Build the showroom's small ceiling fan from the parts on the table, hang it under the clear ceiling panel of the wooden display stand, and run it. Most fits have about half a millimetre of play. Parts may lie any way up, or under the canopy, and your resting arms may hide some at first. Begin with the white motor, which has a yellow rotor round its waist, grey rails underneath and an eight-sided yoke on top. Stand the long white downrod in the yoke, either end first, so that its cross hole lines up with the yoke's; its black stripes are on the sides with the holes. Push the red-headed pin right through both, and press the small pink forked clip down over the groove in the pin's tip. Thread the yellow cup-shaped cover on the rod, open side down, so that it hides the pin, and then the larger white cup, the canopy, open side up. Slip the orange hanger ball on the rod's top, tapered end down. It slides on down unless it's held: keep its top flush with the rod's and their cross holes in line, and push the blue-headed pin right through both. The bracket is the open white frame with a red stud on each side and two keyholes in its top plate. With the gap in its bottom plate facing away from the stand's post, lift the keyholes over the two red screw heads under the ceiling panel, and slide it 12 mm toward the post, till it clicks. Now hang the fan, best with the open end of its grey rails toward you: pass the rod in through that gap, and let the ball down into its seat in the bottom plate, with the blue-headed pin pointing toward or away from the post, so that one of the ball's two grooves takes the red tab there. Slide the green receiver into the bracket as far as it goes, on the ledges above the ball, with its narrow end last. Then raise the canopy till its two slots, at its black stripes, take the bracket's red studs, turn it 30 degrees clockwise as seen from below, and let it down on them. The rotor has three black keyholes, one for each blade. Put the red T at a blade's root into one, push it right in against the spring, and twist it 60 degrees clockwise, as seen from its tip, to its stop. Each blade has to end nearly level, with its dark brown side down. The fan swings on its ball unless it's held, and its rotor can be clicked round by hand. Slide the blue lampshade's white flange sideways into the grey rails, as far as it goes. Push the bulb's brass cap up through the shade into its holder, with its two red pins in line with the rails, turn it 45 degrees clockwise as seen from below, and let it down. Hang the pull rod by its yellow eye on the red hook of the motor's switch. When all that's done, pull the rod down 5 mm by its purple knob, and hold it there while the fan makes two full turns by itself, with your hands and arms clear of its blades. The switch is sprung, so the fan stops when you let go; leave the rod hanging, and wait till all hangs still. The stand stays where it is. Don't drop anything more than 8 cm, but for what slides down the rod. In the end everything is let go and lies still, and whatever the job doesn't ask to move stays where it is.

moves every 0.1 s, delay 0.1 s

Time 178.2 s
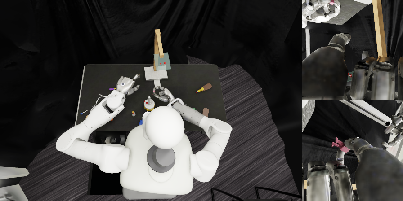C570 R508779370401505512487476404010e607746293 L480738369541574554505439579046e398729270

R501505495e501502497
hold
hold
hold
